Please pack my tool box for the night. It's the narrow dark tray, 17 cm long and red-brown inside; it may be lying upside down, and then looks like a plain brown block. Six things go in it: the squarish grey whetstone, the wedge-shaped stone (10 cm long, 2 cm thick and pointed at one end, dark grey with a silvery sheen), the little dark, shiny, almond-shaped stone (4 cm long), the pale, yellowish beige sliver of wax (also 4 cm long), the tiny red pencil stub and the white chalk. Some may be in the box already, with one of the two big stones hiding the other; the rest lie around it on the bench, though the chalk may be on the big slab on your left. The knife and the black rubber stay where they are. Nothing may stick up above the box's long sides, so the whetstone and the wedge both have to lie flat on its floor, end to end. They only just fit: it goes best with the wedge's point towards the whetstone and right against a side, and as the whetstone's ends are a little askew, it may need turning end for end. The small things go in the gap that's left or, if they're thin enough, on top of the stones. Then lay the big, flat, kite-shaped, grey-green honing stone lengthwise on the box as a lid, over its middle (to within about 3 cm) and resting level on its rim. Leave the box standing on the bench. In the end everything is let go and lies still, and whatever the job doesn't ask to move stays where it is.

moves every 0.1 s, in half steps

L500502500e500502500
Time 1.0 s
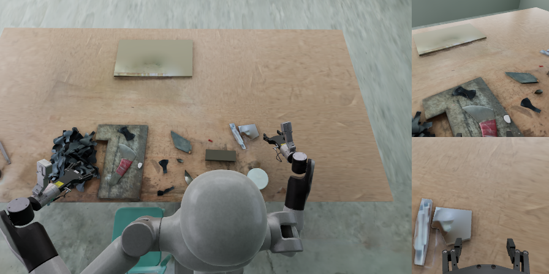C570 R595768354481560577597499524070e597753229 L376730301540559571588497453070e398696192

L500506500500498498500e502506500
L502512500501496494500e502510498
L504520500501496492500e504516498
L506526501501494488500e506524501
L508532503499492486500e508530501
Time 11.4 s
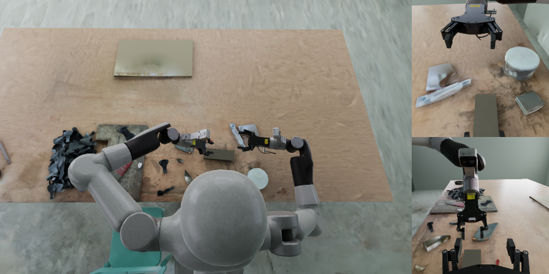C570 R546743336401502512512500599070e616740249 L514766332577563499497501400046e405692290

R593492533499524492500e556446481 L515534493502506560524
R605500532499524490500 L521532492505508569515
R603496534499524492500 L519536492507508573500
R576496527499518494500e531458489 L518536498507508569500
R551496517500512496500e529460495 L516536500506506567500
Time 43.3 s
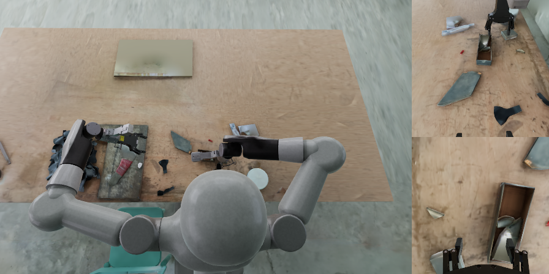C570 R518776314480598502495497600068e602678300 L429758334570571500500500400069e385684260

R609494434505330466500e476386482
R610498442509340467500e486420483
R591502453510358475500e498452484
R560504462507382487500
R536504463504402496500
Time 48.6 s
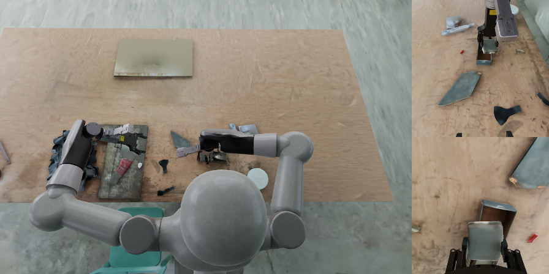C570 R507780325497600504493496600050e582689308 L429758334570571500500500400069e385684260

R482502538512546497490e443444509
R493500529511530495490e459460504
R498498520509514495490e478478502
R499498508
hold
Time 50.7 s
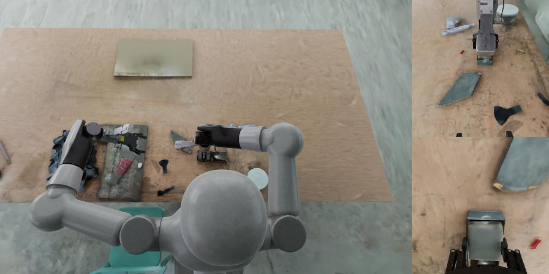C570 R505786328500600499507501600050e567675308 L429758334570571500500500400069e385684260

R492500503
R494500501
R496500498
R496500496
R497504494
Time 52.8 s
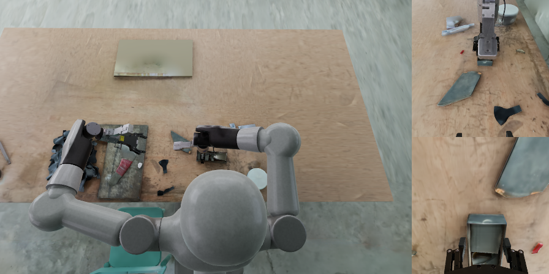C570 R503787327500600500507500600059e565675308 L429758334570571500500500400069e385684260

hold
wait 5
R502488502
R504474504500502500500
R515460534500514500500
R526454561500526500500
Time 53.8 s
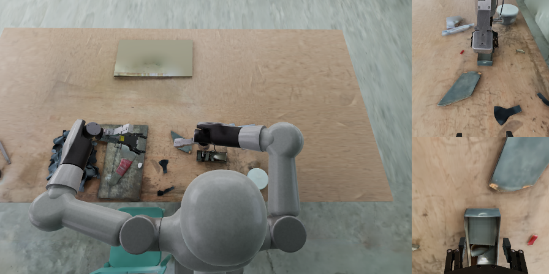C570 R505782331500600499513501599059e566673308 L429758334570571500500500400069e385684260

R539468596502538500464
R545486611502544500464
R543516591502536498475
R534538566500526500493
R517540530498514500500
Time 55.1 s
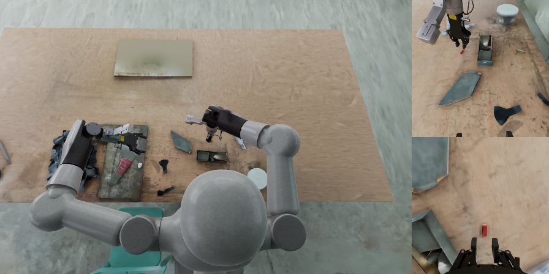C570 R514786352499600499542501591024e566680309 L429758334570571500500500400069e385684260

R502528502
R500540498
R500544498
R500534496
R500520496
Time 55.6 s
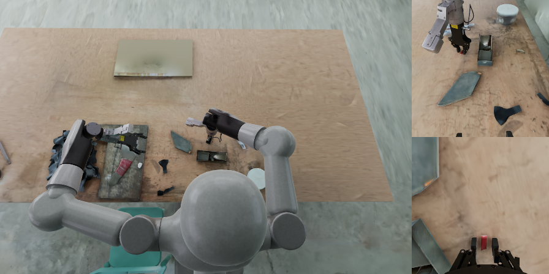C570 R514794352500600500542501591024e565686309 L429758334570571500500500400069e385684260

R500508500500498500476
R500504500500498500476
R498500500500500500487e506508501
R498500500500500500493
R498500498500500500493
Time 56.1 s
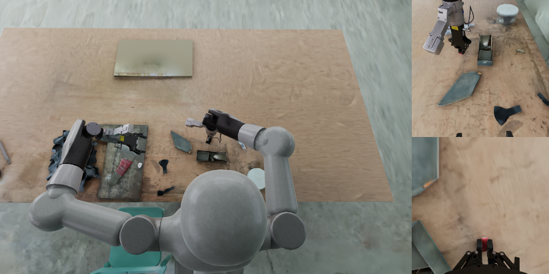C570 R514795353500600500541500591007e565687309 L429758334570571500500500400069e385684260

R500500498500500500493
hold
hold
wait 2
R500486500
R500472500
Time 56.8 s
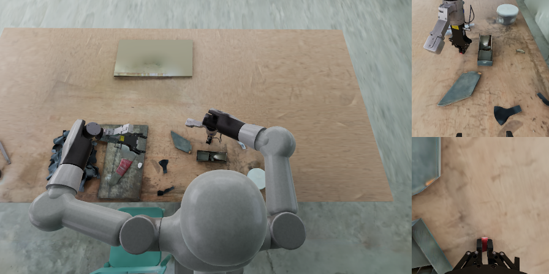C570 R514795352500600500541500591007e565687309 L429758334570571500500500400069e385684260

R500444500
R500426496500498500493
R507430471502484500493
R514444441502472502493
R520468416500462502493
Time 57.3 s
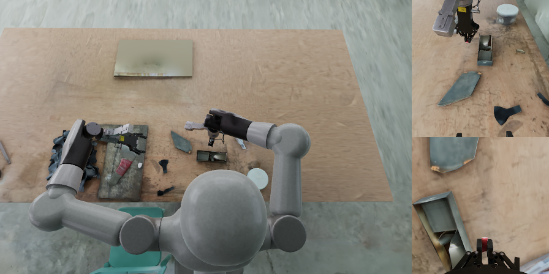C570 R516781345500600499531501595007e572675308 L429758334570571500500500400069e385684260

R523486404500456500493
R521500424500468500493
R515502451500480500493
R508502481500490500493
R503500494
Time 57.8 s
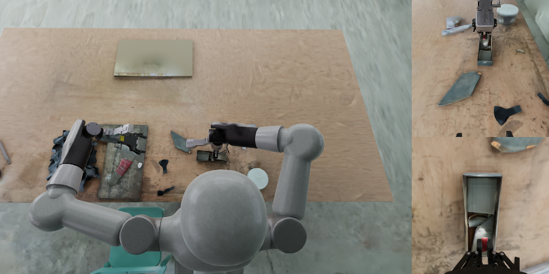C570 R519780328500600499506501600007e580669306 L429758334570571500500500400069e385684260

hold
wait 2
R502514502
R500528502
R500538498
R496542496
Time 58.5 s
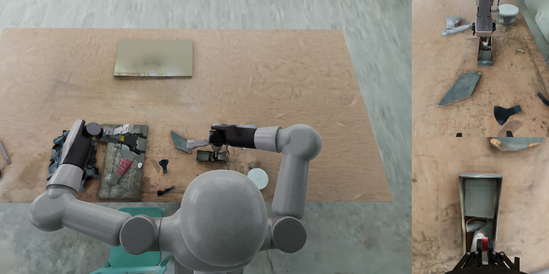C570 R519785329499600500506501600007e579671307 L429758334570571500500500400069e385684260

R498534498
R500524498
R500512500500500500514
R498504500500500500509
R498502500500500500506
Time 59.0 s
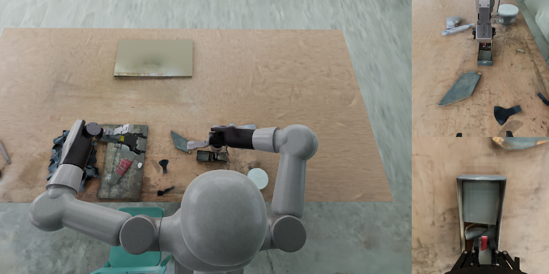C570 R519789328499600499507501600016e578674307 L429758334570571500500500400069e385684260

hold
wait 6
R500486500
R500472500
R498454484502484500500
R495444465502466500500
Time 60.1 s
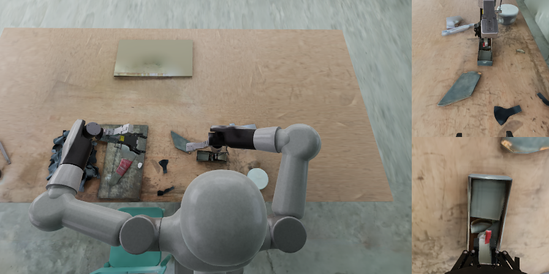C570 R519783325499600499498501600016e578670306 L429758334570571500500500400069e385684260

R490454439500440500515
R490468421502422498515
R491480405502414498510e491468489
R492488401500410498500e493482493
R486500398498414500500
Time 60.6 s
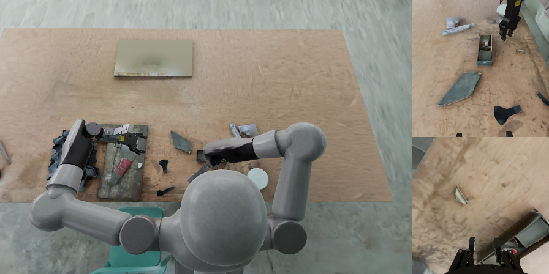C570 R516778306500600500436500577030e576660303 L429758334570571500500500400069e385684260

R485510404500416500500
R493526423500434498500e469516509
R500538442500452496500e478538516
R496536463496476500500
R498528482496492500500
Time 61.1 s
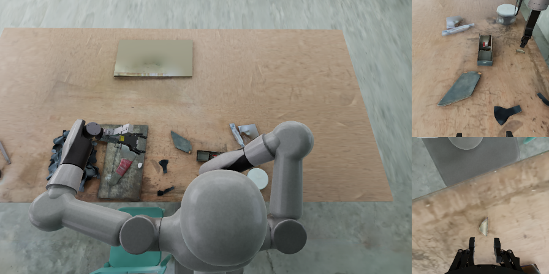C570 R513784289500600500406500534030e568663305 L429758334570571500500500400069e385684260

R502516498
R502506498e512518505
Re512514505
hold
hold
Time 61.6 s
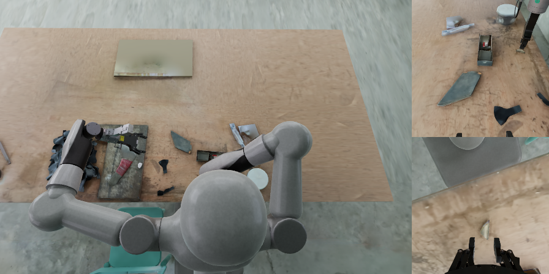C570 R514786289501600500406501534030e569666306 L429758334570571500500500400069e385684260

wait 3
R500506502
R500516502
R502530500
R504540498e511556513
R504538496e519560512
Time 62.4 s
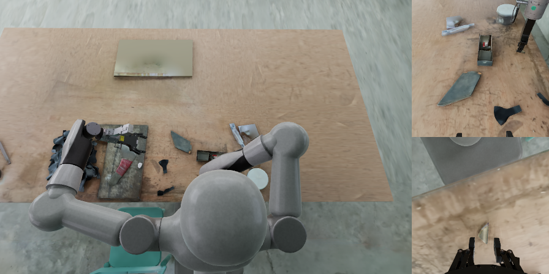C570 R514791291501600501406500533030e569671308 L429758334570571500500500400069e385684260

R499530490
R499518494
R500512498
R502508498500500500476e512520501
R502504498500500500476e514518501
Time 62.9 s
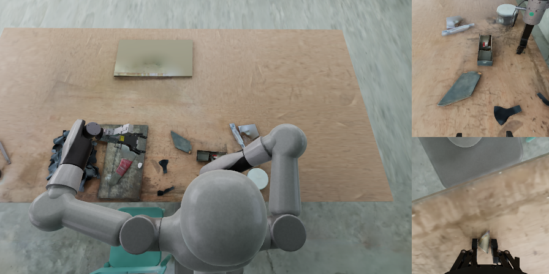C570 R513795290500600501406500534021e571678309 L429758334570571500500500400069e385684260

R501502494498500500485
R500500496500500500492
R500500498500500500492
R500500498500498500492
hold
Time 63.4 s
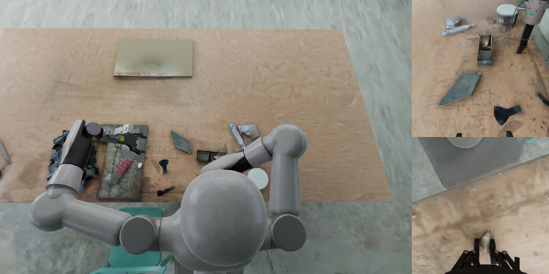C570 R514795290500600500406500534015e572678309 L429758334570571500500500400069e385684260

hold
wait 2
R500486500
R500470500
R497444508
R495426514e535464489
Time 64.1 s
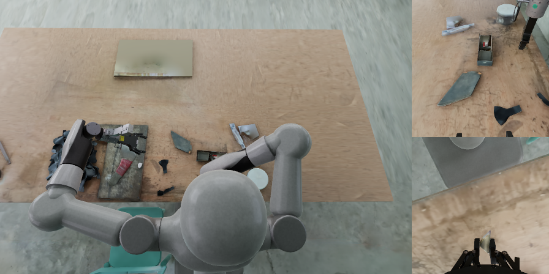C570 R514789289501600499406501533015e573675308 L429758334570571500500500400069e385684260

R485432551502492502490e529468491
R476448580500484502490
R471466612502482502490
R466480623504480502490
R468500623504480500490
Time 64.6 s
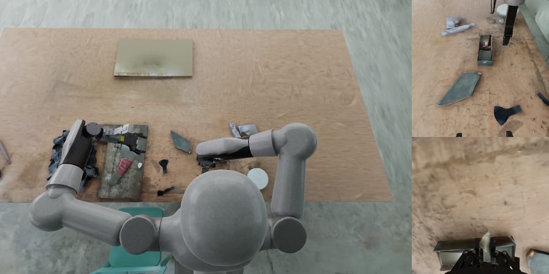C570 R507778313500600500401500516015e575670307 L429758334570571500500500400069e385684260

R470512620502480498490e467540511
R480516584500486498490e475542512
R481514550500492502490
R490508523
R495504508
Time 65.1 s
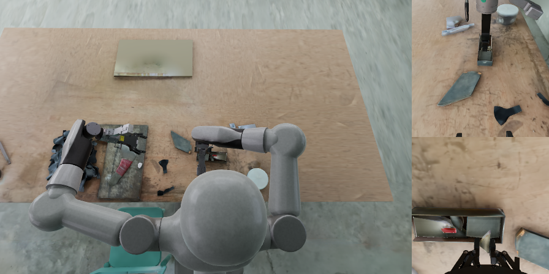C570 R503780329500600501400500506015e569676308 L429758334570571500500500400069e385684260

hold
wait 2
R500514500
R500528500
R502538500
R502542500
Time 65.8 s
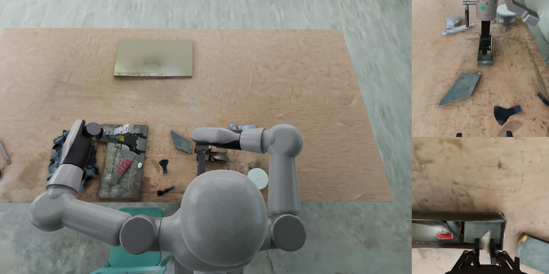C570 R503784329500600501400500506015e568678309 L429758334570571500500500400069e385684260

R502534498
R500524498e500530502
R500510500500502498514e504522502
R498504498498502500508
R500500502500502500505
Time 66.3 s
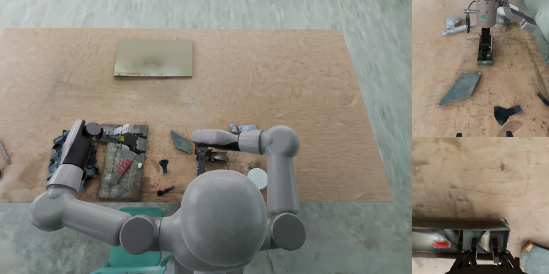C570 R503790329501600500400501506023e568683309 L429758334570571500500500400069e385684260

hold
hold
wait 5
R500486500 L494504495497488506500
R500470500 L491508491497476514500
R522448504 L484514476495458526467
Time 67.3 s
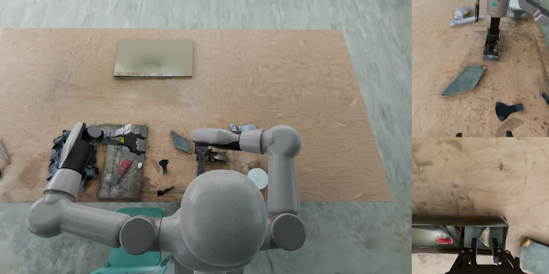C570 R504786328501600500400501507023e570681309 L427760334563577508515499401064e383684254

R545436508 L479520468493442533467
R579438514 L478522460488436537478
R599444516500500502500 L478524458482434538495
R617450517 L482528460479436534500
R623452518 L484532460475436530500
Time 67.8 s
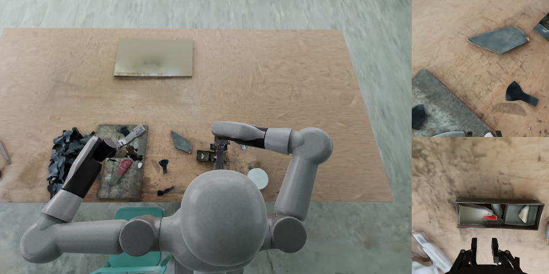C570 R526772331500600500400500506023e591671303 L418767325522595521571499430037e381685240

R623456518 L480540460467436527500
R623460518 L480548456461438524500
R621468516 L479556464468448519500
R619472514 L469560471470452519500e513476570
R619476514 L474556475479468514500e513484555
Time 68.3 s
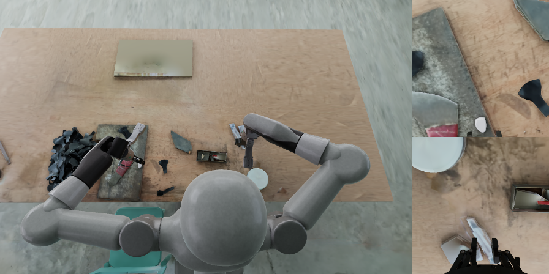C570 R557763334500600500400501506023e612667289 L416779317503600503594498466037e383682251

R619478514 L483542486489486509500e509494535
R589486511 L492518497
R559490510 L496506500
R528496505 L498502504
R512498501 L498500502
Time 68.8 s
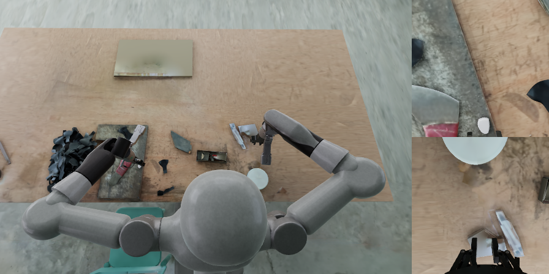C570 R573760337500600500400500507023e621668281 L414782316500600500595500469037e383681255

R504500500
hold
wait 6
L500514498500498500500
L502528496500494500500
L503540494
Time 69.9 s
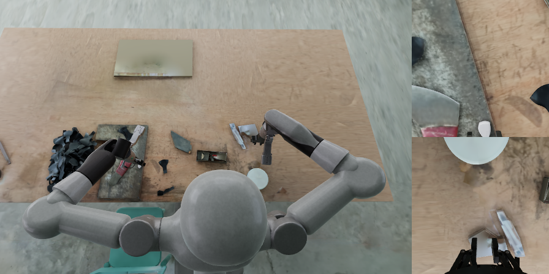C570 R574760337500600500400500507023e622668281 L414786316500600500596500472037e384682256

L500546496
L500534496
L501522494
L502510498498500502472
L500504498498500502472
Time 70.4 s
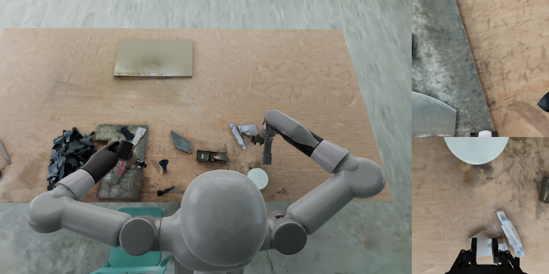C570 R574760337500600500400500507023e622668281 L414792316500600499596500473023e385682259

L502502500500502500482e498508496
L500502498500502500490e499508494
L500502496500500500490
L500502498500500500490
hold
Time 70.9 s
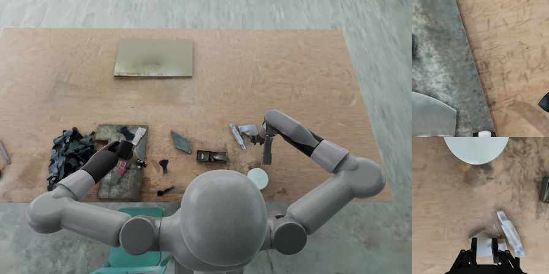C570 R574760337500600500400500507023e622668281 L414792316499600499596500472019e384683259

hold
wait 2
L502486500
L502470500
L522450504500506498490
L540438506502512498490
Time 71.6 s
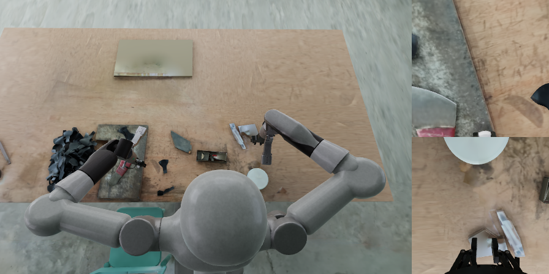C570 R574760337500600500400500507023e622668281 L416785315499600498595500470019e385682259

L579452512502526498490
L611470515502538498490
L629480515500546500490
L633484513500546500490
L636488511500546500490
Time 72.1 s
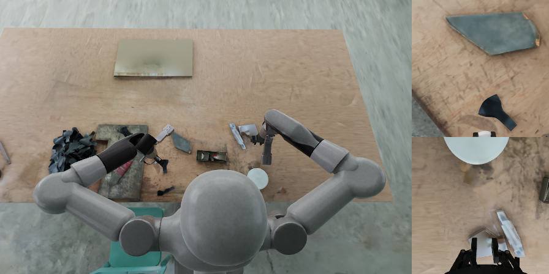C570 R574760337500600500400500507023e622668281 L444779319499600499580501441019e393677275

L634490509500546498490e579462600
L638492507500546498490e595458600
L631490515502548502490
L631496517502546502490
L631500515500544500490e620482570
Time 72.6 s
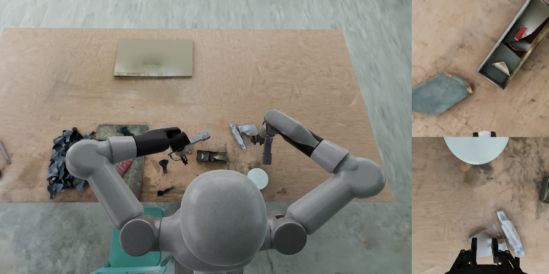C570 R574760337500600500400500507023e622668281 L478777322499600499550500413019e417671297

L632502511498544500490e627478559
L627500518502544500490
L629504515502544500490
L632508511500542500490e637492521
L632510509500542500490e642488510
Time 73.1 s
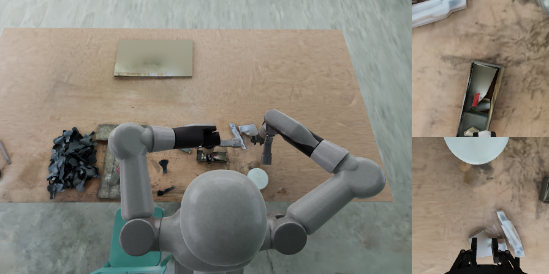C570 R574760337500600500400500507023e622668281 L511779325499600499512499401019e448669307

L623506518504542500490
L591506511502530500490
L560506506500520500490
L530502503500508500490
L512500501e500512502
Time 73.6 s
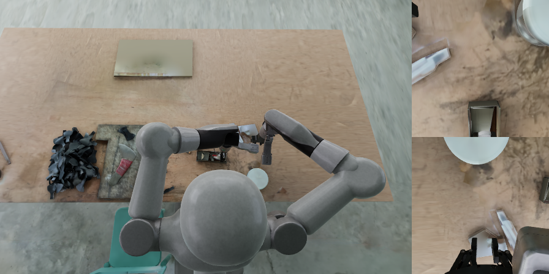C570 R574760337500600500400500507023e622668281 L527780327498600500492500400019e468670306

Le492512503
L504500498
hold
hold
hold
hold
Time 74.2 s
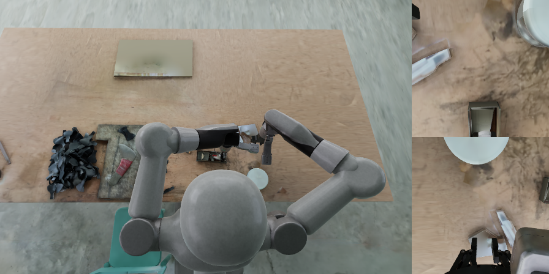C570 R574760337500600500400500507023e622668281 L528780327499600500493500400019e467671307

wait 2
L500514500
L500528498
L498540496
L500544496e495544508
L500534498e493540505
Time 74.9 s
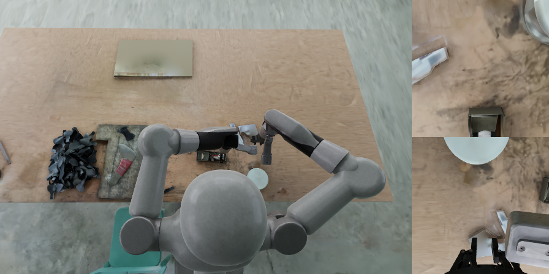C570 R574760337500600500400500507023e622668281 L527787328498600501492501400019e467677307

L503524492
L500510498500500498514
L500504500500500498509
L500500498500500500506
L503500494
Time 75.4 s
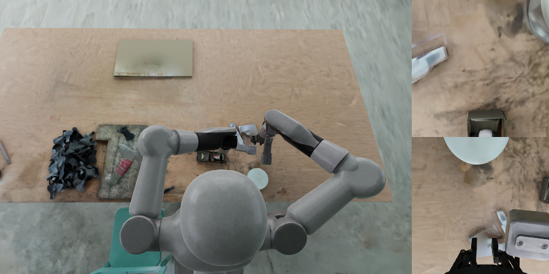C570 R574760337500600500400500507023e622668281 L527789328499600500493500400028e466680308

L503500494
L503502494
L501502494
L501500494
L500500496
hold
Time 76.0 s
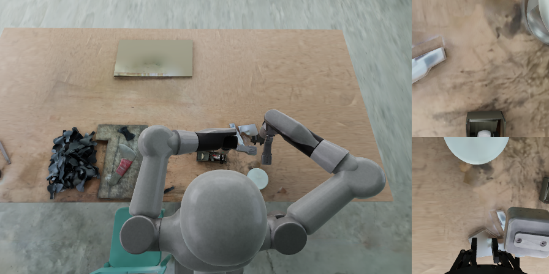C570 R574760337500600500400500507023e622668281 L527789327499600500493500400028e466680308

hold
L498484500
L498468500
L470454517500512500500
L441450530500522500500
L402458553502530500540
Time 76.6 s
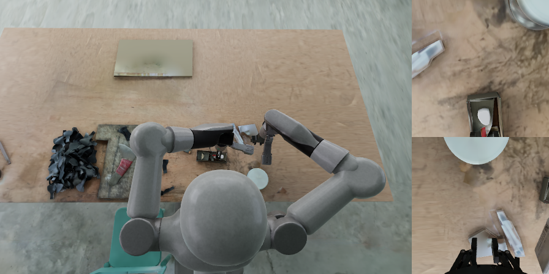C570 R574760337500600500400500507023e622668281 L523782328500600499484499401028e462672307

L384472559502538500540e412462495
L371482562502538502530e404482495
L376488554500536500510
L378492554500536500500
L380496555500538500500
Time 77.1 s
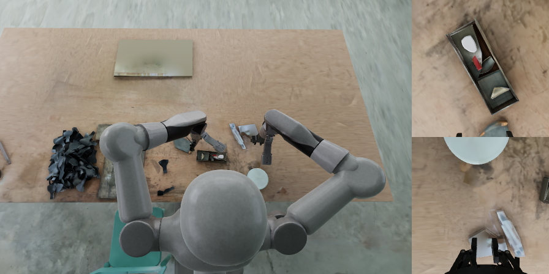C570 R574760337500600500400500507023e622668281 L493778342500600499448499415069e442664305

L378504560502538500500e419522488
L373506566502536500500e417538486
L397524548498526498500
L416534542500522500500
L449536525502512500500
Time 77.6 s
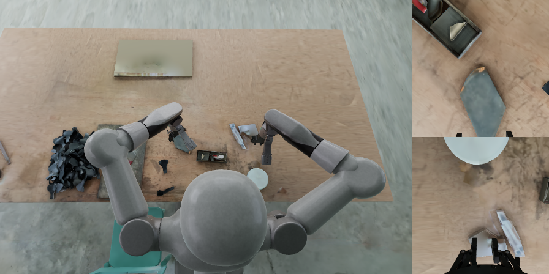C570 R574760337500600500400500507023e622668281 L466782355500600500422500438069e428671303

L475532512e474548497
L489518505e478538498
L496508502
L495498508
L495498508
L495498508
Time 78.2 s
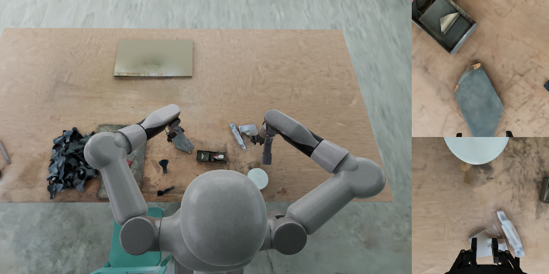C570 R574760337500600500400500507023e622668281 L464786355500600500422500438069e425676303

L495498508
L496500504
L498500502
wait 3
L500510500
L500518500
